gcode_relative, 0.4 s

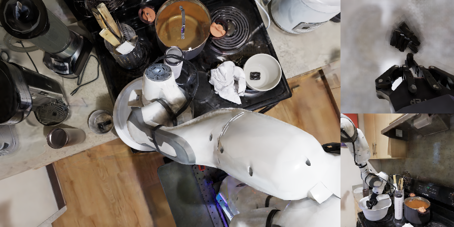R 379 224 85, -34 24 -91, -92 -30 26, 15. Camera 351 167 916, 6 -3 -100, -37 -93 0

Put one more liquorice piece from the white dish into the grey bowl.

G91 G1 X0.7 Y0.2 Z0.2 A0.1 B0.1 C-0.2 S0.4
